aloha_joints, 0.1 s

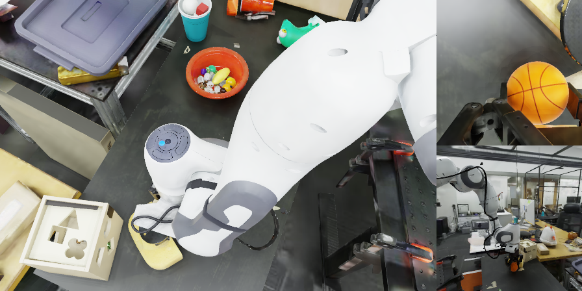R joints 9 61 -8 -103 21 163 88, 591 -4 34, 0 0 -100, 97 -24 0, 63. Camera 503 243 868, 2 -45 -89, -100 -7 1
[0.165, 1.065, -0.139, -1.791, 0.374, 2.837, 1.534, 0.70]

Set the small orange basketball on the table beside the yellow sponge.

[0.163, 1.083, -0.136, -1.769, 0.375, 2.833, 1.537, 0.26]
